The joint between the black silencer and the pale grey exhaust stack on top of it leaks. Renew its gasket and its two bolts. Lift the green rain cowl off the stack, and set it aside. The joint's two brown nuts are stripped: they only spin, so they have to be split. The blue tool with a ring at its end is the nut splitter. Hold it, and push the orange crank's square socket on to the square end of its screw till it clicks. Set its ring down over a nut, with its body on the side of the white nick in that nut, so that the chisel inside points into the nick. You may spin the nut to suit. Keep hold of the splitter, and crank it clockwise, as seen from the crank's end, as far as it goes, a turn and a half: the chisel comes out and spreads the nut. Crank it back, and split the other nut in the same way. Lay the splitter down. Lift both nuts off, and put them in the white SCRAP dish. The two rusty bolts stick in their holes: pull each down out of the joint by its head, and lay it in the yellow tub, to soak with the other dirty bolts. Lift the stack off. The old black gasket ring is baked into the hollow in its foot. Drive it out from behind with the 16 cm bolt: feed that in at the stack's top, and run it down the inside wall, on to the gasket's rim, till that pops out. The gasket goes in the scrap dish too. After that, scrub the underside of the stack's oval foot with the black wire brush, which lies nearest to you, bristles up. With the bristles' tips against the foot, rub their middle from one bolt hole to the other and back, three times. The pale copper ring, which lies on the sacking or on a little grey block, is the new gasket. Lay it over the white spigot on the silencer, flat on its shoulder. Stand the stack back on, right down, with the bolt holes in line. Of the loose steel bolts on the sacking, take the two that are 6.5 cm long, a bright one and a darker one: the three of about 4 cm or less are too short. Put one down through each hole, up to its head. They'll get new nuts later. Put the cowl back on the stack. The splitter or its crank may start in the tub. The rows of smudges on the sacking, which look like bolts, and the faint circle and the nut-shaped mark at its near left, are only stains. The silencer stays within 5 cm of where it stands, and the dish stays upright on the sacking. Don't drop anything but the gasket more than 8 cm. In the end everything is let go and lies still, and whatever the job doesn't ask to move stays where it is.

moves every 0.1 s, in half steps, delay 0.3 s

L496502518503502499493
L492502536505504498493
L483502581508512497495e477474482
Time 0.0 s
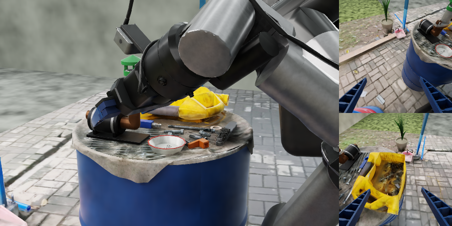C517 R549551610418557506509503600101e646546569 L479552412444558560573500569101e570544370

L476502615511516496500e456468477
L485506628508520493500
L486498631506520496500
L489492634505522498500
L491488633505522498500
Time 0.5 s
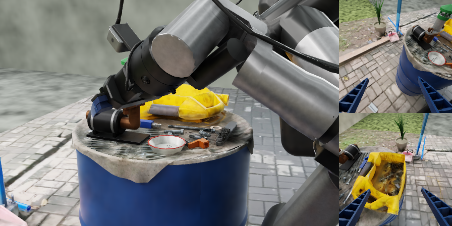C517 R549551610418557506509503600101e646546569 L474553434452554569579492561094e561540367

L497484632503522499500
L501484631500522500500
L506482631497522501500
L507480630496520503500
L509476629496520505500
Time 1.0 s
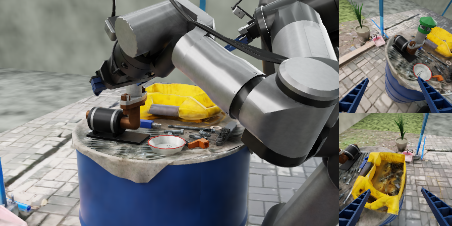C517 R549551610418557506509503600101e646546569 L472550468467553578588487546094e535533369

L511474630495520506500
L511472630493520510500
L515470631492520512500
L514472613495516511500
L511476592497512510500
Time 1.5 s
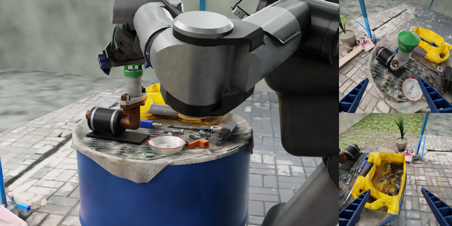C517 R549551610418557506509503600101e646546569 L474546500478556580595492531094e508522384

L507486559497508507500
L504490538498504504500
L500494518
L502498505
hold
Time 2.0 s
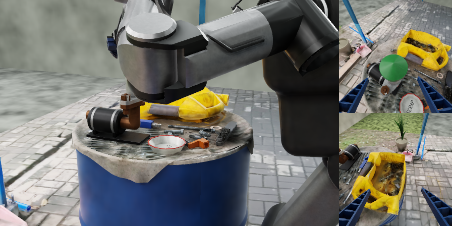C517 R549551610418557506509503600101e646546569 L476541521482557580597500523094e495524404

hold
L497506507
L495512515
L492526531
L490534544
L494526535
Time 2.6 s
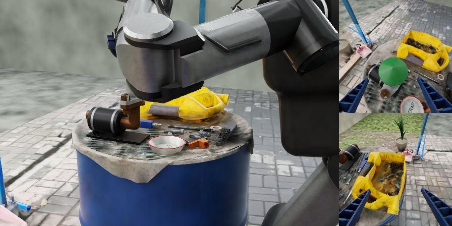C517 R549551610418557506509503600101e646546569 L476542522481557580597500523094e494525408

L498514523
L498506514
L500506509
L497500505499502502460
L498500504499502502460
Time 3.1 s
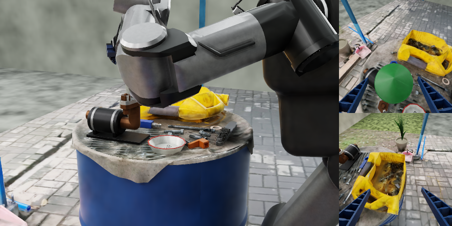C517 R549551610418557506509503600101e646546569 L474548529482558580597500523094e493528413

L501498503500500500460
L500500500500500500460
L500500500500500500460
L500500500500500500460
L502492501
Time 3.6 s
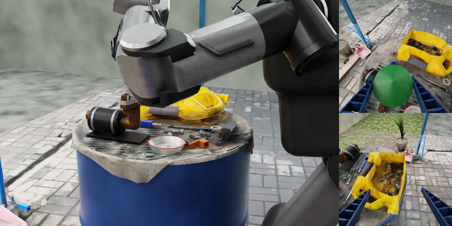C517 R549551610418557506509503600101e646546569 L474548530482558580597500522069e493529414

L502486501
L496462498506500501490
L491444496512498499490
L458454473531496495490
L430474451550496493490
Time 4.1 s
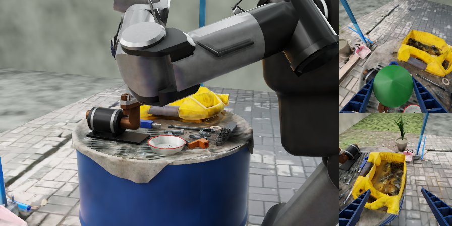C517 R549551610418557506509503600101e646546569 L474545530482557580597499522070e494530412

L408524425538492490490
L410546419524494492490
L426572429507494495490
L441594443497496496490
L468610465487500500490
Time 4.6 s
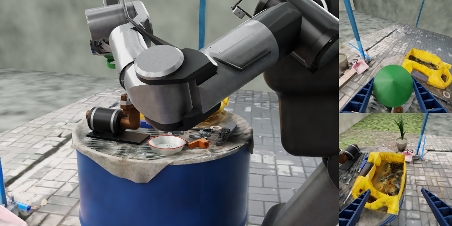C517 R549551610418557506509503600101e646546569 L458541518483531593597490521070e501538401

L482618478480500499490
L502622496477502502490
L510626507474502503490
L523622518474502503490
L526616524476502504490
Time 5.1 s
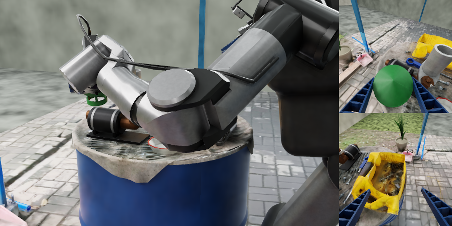C517 R549551610418557506509503600101e646546569 L449569509481543588597494524070e506546400

L522582519486504502490
L512554512493502501490
L500532504
L503524504
L500516500
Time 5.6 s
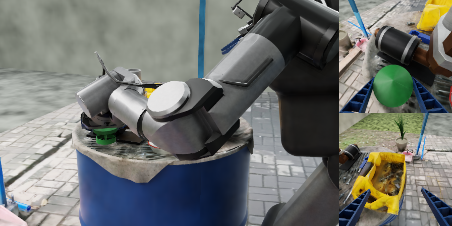C517 R549551610418557506509503600101e646546569 L454595512481557580597501522070e507551405

L500512500
L499506502
hold
hold
hold
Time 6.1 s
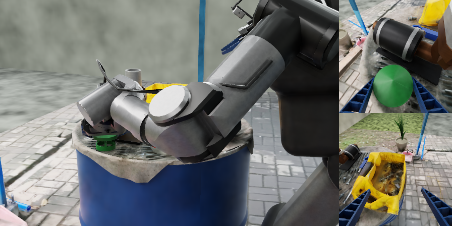C517 R549551610418557506509503600101e646546569 L454598513481557580597501522070e508553407

hold
L502500501501500498519
L500500500501500498519
L500500500500500500516
hold
hold
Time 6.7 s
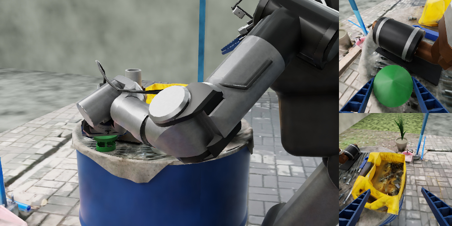C517 R549551610418557506509503600101e646546569 L454599513482557580597500522085e508553407

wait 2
L502492492
L502486486
L505470467
L511456454
L515442456488510497460
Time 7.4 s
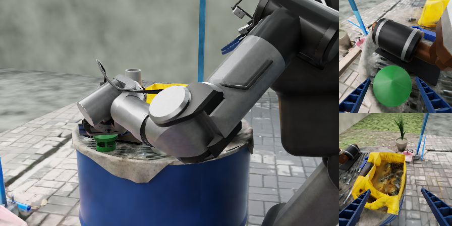C517 R549551610418557506509503600101e646546569 L455597512481557580597500522087e508551405

L519434465480520490460
L522408491475530492464
L529404505468536493483
L534400527465538499494
L537402538465538503500
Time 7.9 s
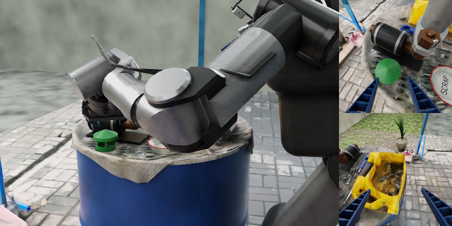C517 R549551610418557506509503600101e646546569 L461583503496568573599495509044e502541404

L533426547473530509500
L518450546478522514500e476420573
L508478530484514510500e485434544
L496488518490508511500
L494498504495502506500
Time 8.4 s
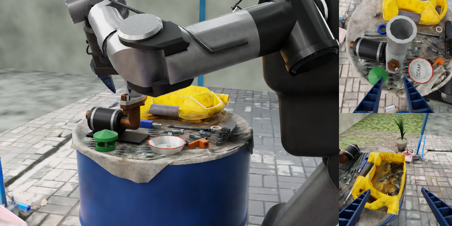C517 R549551610418557506509503600101e646546569 L470564511512586550598496482039e490523422

hold
hold
hold
L501512503
L502522505
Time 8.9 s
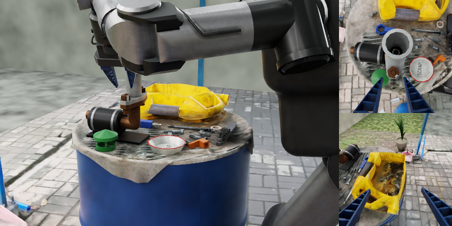C517 R549551610418557506509503600101e646546569 L469562514510588546598500478039e489517427

L504534511
L503540512e500494500
L504532511e499484497
L498518504
L498508504
L498506504
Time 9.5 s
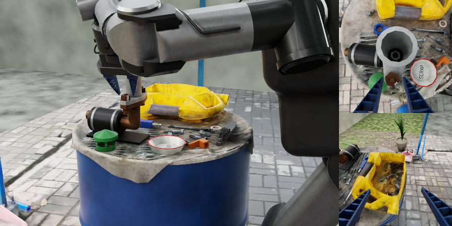C517 R549551610418557506509503600101e646546569 L470569516510588546598500478039e489517428

L499504502501500498481
L500502500501500498481e499488497
L500502500500500500490e500486496
L499502497499500502493
L498502499500500500493
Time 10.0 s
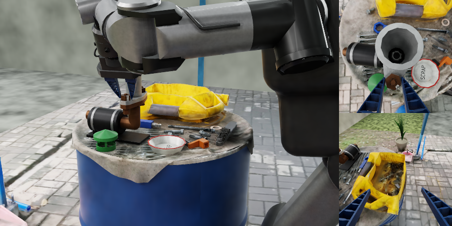C517 R549551610418557506509503600101e646546569 L470570517510588546598500479028e489516428

L498502499500498500493
L498502499500488500490
L498502499500480500490
L499502497500466500490
L499502497500454500490
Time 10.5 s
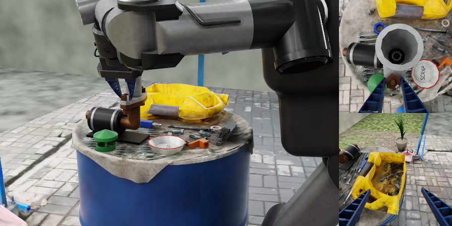C517 R549551610418557506509503600101e646546569 L470570517508588546598500482028e489514427

L499502497500454500490
L499502497500454500490
L499502497499454502490
L499502497499454502490
L499502497499460502490
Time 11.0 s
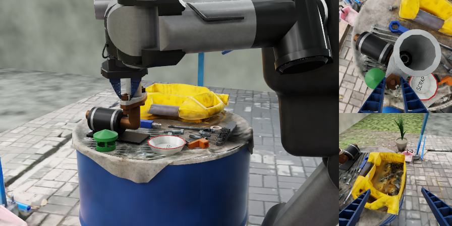C517 R549551610418557506509503600101e646546569 L470570517490588546597499523028e489513424

L501502498499464502490
L501502498499476502490
L501502498497488501490e500482509
L501502498498494499490e500482504
hold
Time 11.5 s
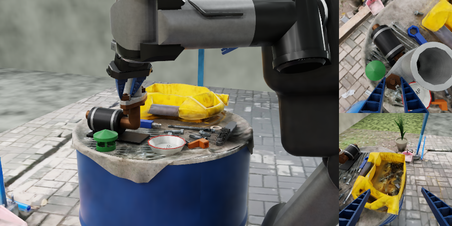C517 R549551610418557506509503600101e646546569 L469570517474588540583500555028e489511425

hold
hold
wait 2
R486502487502496496460 L499502497500498500514
R475504474503492493460 L498502499500500500511
R441508443509480486460e499446539 L498500499500500500507
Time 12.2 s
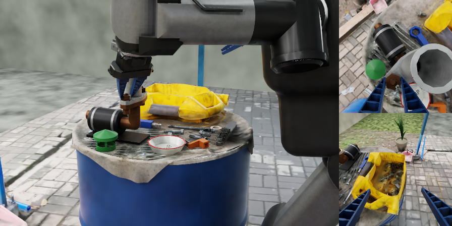C517 R549551610418557506509503600101e646544571 L470570517473588539582500557028e489509426

R415512417511472481470e485420564
R412522402509468476482 L501488498
R410518406511468477494 L504478495e501474494
R407514407512466479500 L511462477505512504500e506466459
R407512407511464481500 L515454454508522506500
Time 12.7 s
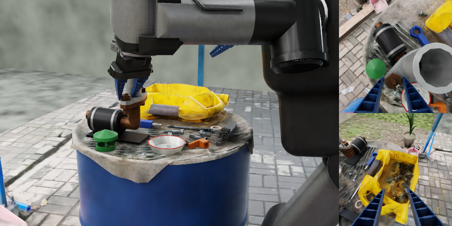C517 R534554594426567496493498600039e640532580 L470571516473589538582500558037e489508423

R419512419508470484500 L519480429512538508500
R445502449507480490500 L512500452508528506500
R436500440507476490500 L512516442509528504500
R415506419504470487500 L524508445513540506500
R397502400504462487500 L519512432506534501500
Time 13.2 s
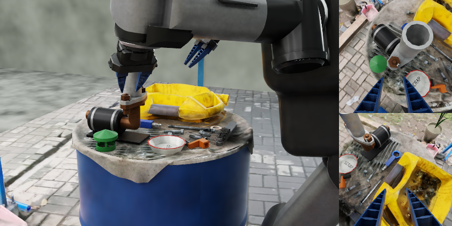C517 R514558574440579484467494594039e615515594 L473565505478585547591501541037e493503407

R396500399503462488500 L519504460503524499500
R399502401502464487500e345488452 L509502471501510498500
R417502418501470489500e381470452 L507498490
R433502437502476492500 L501498498e501508498
R457502460500486496500
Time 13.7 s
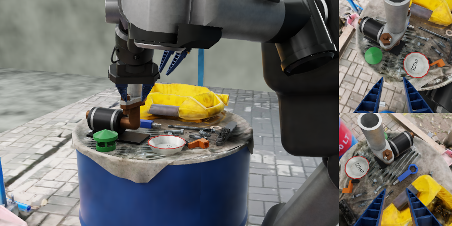C517 R491562551459587471439498579039e581521590 L478567493491582557599500514037e500502393

R474500472499492497500
R489500490e487478494
R495500496e497478501
R499498506
hold
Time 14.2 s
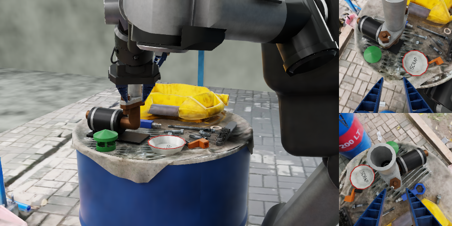C517 R481562541467588466429501571039e564517582 L478566493492582557599500514037e500502391

hold
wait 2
R499510497500496500500
R497522496500492500500
R495536493499494497500
R491542491499494497500e494498495
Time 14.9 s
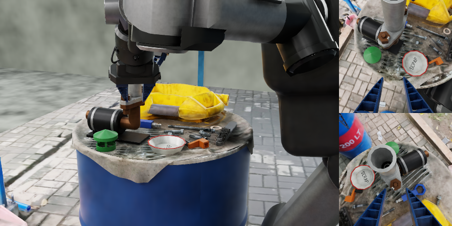C517 R481563542467588467429499570039e564515582 L478566493492582557599500514037e500503391

R491534491e496490498
R494522499
R496510498
R497506496
R498504499500500500481
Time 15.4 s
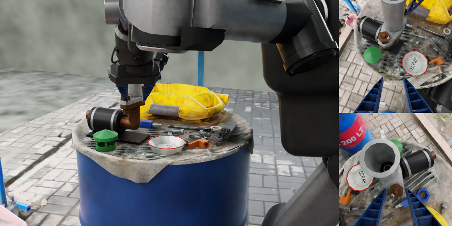C517 R479570540469588465426501567039e563515581 L478566493492582557599500514037e500503391

R500504500500500500482e501492503
R500502500500502500490e503492504
R501504503502500501493
R501504503502500501493
R501502503500500500493
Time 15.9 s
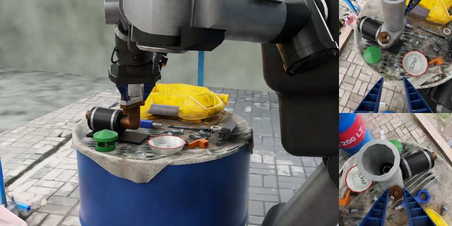C517 R479571539469588465426501567028e563515581 L478566493492582557599500514037e500503391

R501502503500510500490
R501504503501522498490
R500504500500534500490
R502502501500544500490
R502502501502542501490
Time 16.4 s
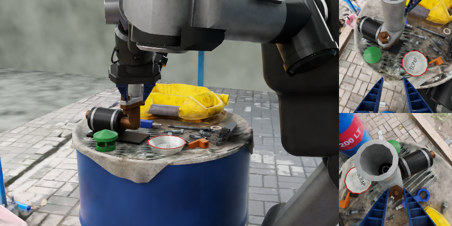C517 R479571539466588468432501573027e563514582 L478566493492582557599500514037e500503391

R502504501503536499490
R502504501503524499490
R502502501502514501490
R502502501502506501490
hold
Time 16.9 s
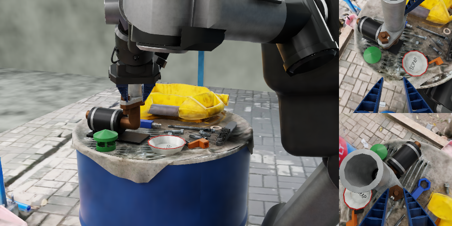C517 R478571539457588481461501592027e565513583 L478566493492582557599500514037e500503391

hold
hold
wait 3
R502502501500500500514
R502502501500500500511
R500502500498500499507
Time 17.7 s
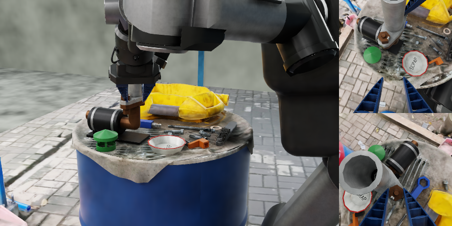C517 R478571539456588483464500593027e565512583 L478566493492582557599500514037e500503391

hold
hold
hold
R500488500 L512508503494498495500
R504480500 L524516509488496492500
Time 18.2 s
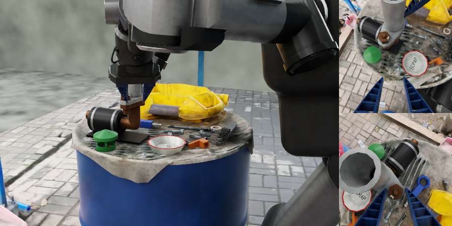C517 R479571540456588483464500593038e565512583 L478566493492582557599500514037e499503393

R510468516499508497493 L553534528479492488500
R517462526497514492493 L579550538469486481500
R505500545494528484500 L594554545464486478500
R492544558493540479500 L590552543462486482500
R488566557492544474500 L590554543463484484500
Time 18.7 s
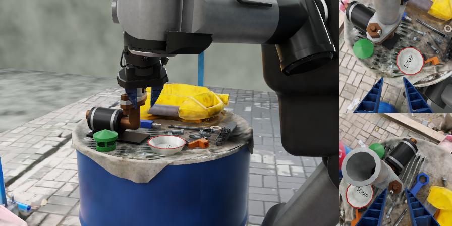C517 R482567542459590484468503595032e565511583 L489574497497590543597492523037e495506405

R485564550493546472500e457502464 L588554542463484484500
R482560542496546471500e446498452 L587556542462484486500
R476552542498546472500 L589556541461482488500
R481542526498538477500 L575546534467486491500e532496622
R485532517500530482500 L559536526473488491500e535486599
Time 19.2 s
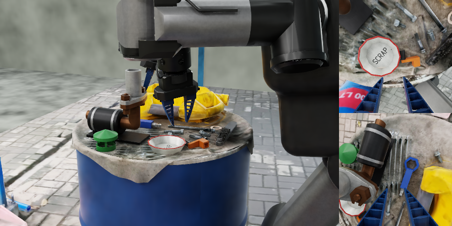C517 R479581556476597491510511599031e558512576 L513589507508599510589488543037e490513438

R491518509501520489500 L529522518483490498500
R493510505501512494500 L521514512489496499500
R496502503 L506504505
Re495488493 Le505484509
Re498488499 Le501482503
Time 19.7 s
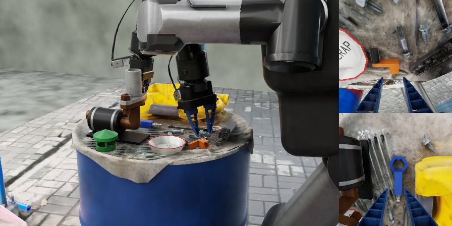C517 R476589561488599495535509593031e547513564 L527597513515598490584493554037e496514460

R497496507 L493498501
R496498503 L496500500
hold
hold
hold
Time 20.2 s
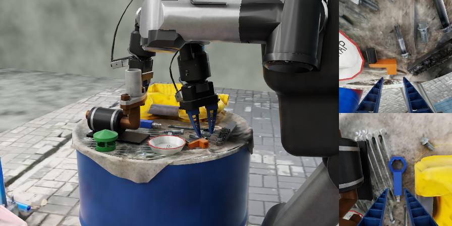C517 R476589561489599495535509593031e546513563 L527598513515598489584493554037e497513463

R500504500 L497502501
R500512500 L497506501
R503530499 L499516502
R505546498 L499524502e506482512
R507552499504500497500 L503526499e507476512
R507552499 L494518499
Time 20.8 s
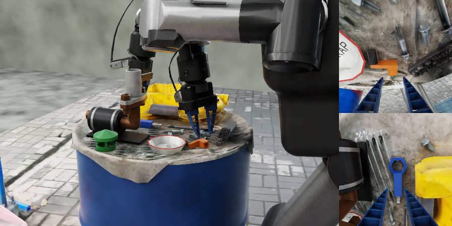C517 R475591561488599495535509593031e546514562 L526599514514598489584494554037e497512463

R507548499506500496500 L500518500
R508544502509500495500 L502520501
R505532498506500496500 L503518499e505492509
R504524497505502498500 L501514498e505486509
R502514501 L498508499
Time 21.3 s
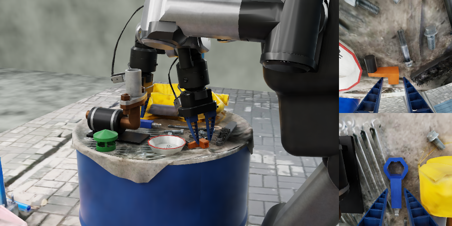C517 R476603561490600500535503594031e545519560 L526604514514598489584494554037e498511465

R503510499503500499500 L500506500
R503506499501500498469e495494493 L502502501500500500462
R503504499501500498469e496492494 L502502501500500500462
R500498504503500499479 L502500501500500500477
R500498500500500500479 L502500501500500500481
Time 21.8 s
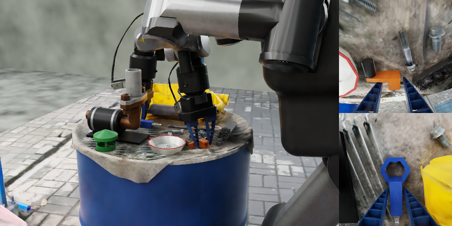C517 R477607560492600502536501593022e544521557 L526606513515598489584494554023e499510466

R498500499500500500479 L502500501500500500481
L502500501500500500481
R500494500497500501490 L502488501
R500490500 L502476501
R497476501492500503490 L495444496509510500490
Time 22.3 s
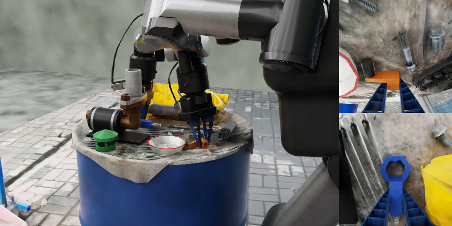C517 R477607561492600504536499593022e544520557 L526606513515598489584494554019e498508465

R496462498489500504490 L488422492518518500490e479436452
R495444502491500505490 L480432490531532500490e470444424
R494436499494500504490 L477452487540544499490
R498416495496496505490 L475462483541546502490
R505402489496492505490 L476464484542544505490
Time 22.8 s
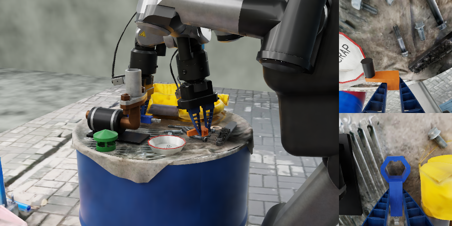C517 R477600561490599498535506593022e546516561 L525593513514599500591487540019e495501456

R516390476496482509490 L478466485543542507490
R528386465497476512490 L477468487542542509490
R530384452497476512490 L477470487542542514490e498520393
R523384442497476512490e533428520 L477472489543540516490e505524392
R516392430497478510490e519428498 L479474488543538516490
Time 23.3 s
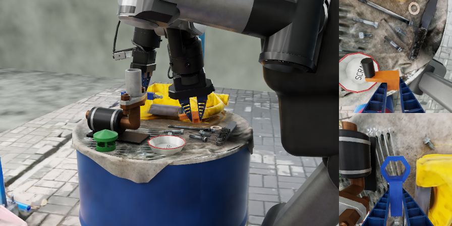C517 R480576556485599492524511596022e551503569 L519584510516593532599486491020e491498429

R510396429502482510490 L478474490543536521490
R504408413504486506490 L478476490542534524490
R497418401502488505490 L478478490543532525490
R490448387504496500490 L478478490544528528490
R486472382509504495490e455462405 L481480489542526529490
